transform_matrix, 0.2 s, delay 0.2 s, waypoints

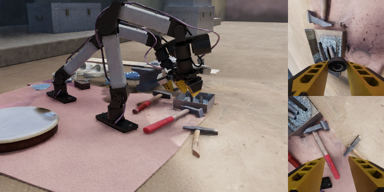R 210 -418 133, 24 -5 -97, -21 -98 -1, 54. L 365 -211 78, 15 -44 -88, -34 82 -47, 38. Camera -660 -1143 454, 63 72 -29, 75 -66 0
right matrix: 0.948 -0.207 0.242 0.210 -0.202 -0.978 -0.045 -0.418 0.246 -0.006 -0.969 0.133; gripper: 0.054
left matrix: -0.927 -0.343 0.150 0.365 -0.373 0.816 -0.442 -0.211 0.029 -0.466 -0.884 0.078; gripper: 0.038

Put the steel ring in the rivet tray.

right matrix: 0.948 -0.205 0.244 0.211 -0.199 -0.979 -0.049 -0.419 0.248 -0.002 -0.969 0.133
left matrix: -0.949 -0.284 0.136 0.365 -0.305 0.722 -0.621 -0.272 0.078 -0.631 -0.772 0.086; gripper: 0.000
